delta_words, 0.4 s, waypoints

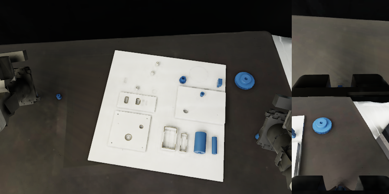R 341 690 207, 19 73 66, 96 0 -27, 13. L -336 696 333, -11 73 67, 99 0 17, 6. Camera 735, 1 91 42, 100 -1 0

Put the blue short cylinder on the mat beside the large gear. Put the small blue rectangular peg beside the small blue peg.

R right 4 tipaway 1 close 13 L left 3 down 2 away 4 tipaway 3 tipleft 1 close 6
